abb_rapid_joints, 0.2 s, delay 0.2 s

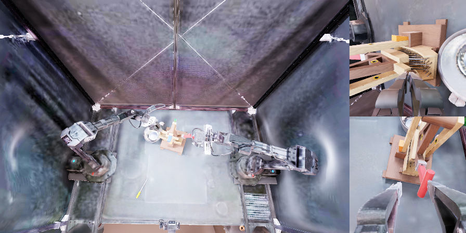R joints -19 -26 35 1 36 -19, 119 -116 237, 21 66 -72, 97 -8 21, 34. L joints 51 7 29 -67 50 20, 209 83 129, -20 -75 -63, 19 60 -78, 0. Camera -165 3 1142, 42 -1 -91, 1 -100 1
T_ROB_R: MoveAbsJ [-18.7,-26.3,34.7,1.1,36.0,-19.0], vmax, fine, tool0;
T_ROB_R: g_MoveTo 33.6;
T_ROB_L: MoveAbsJ [51.0,6.8,28.8,-67.0,49.7,20.1], vmax, fine, tool0;
T_ROB_L: g_MoveTo 0.0;

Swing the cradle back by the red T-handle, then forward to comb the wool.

T_ROB_R: MoveAbsJ [-24.2,-26.0,38.3,10.2,31.3,-19.8], vmax, fine, tool0;
